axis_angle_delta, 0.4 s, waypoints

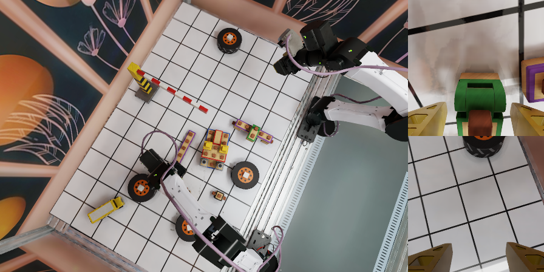R 241 -379 183, 55 -16 -82, -28 -96 0, 47. L 414 175 24, 1 0 -100, -21 -98 -1, 50. Camera 302 123 924, 8 -16 -98, -89 -46 0

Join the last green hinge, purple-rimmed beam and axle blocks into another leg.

right position: 0.0 0.0 0.0; gripper: 4.7
left position: 0.0 0.0 -0.1; rotation: -0.26 -0.95 0.17 0.1; gripper: 1.9
